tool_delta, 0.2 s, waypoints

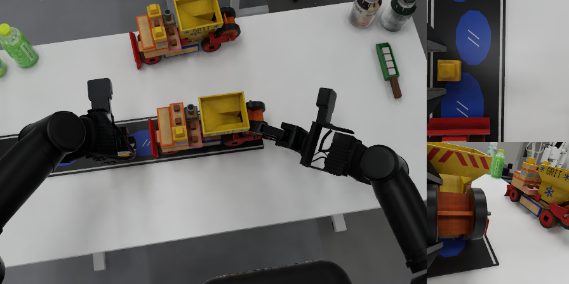R 99 1033 367, -81 43 40, 50 86 8, 66. L -225 1051 325, -2 98 17, 99 0 15, 45. Camera 1113, 0 95 31, 100 0 0

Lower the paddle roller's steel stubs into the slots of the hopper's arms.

R498505502500500500459 L500500500500500500501
